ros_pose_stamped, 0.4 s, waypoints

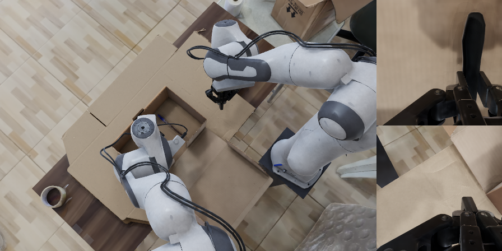R 333 -239 172, -38 39 -84, 59 80 10, 0. L 431 60 101, 0 3 -100, -1 100 3, 18. Camera 180 131 1375, 16 -18 -97, -75 -66 0
right_pose: {position: {x: 0.3326, y: -0.2391, z: 0.1722}, orientation: {x: -0.288, y: -0.914, z: -0.134, w: 0.251}}
right_gripper: {position: 0.0000}
left_pose: {position: {x: 0.4311, y: 0.0602, z: 0.1008}, orientation: {x: -0.007, y: 1.000, z: 0.017, w: 0.001}}
left_gripper: {position: 0.0179}

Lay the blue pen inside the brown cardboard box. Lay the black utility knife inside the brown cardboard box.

right_pose: {position: {x: 0.2670, y: -0.2244, z: 0.1363}, orientation: {x: -0.370, y: -0.838, z: -0.217, w: 0.337}}
left_pose: {position: {x: 0.4341, y: 0.0569, z: 0.0728}, orientation: {x: -0.001, y: 1.000, z: 0.004, w: 0.003}}
left_gripper: {position: 0.0384}
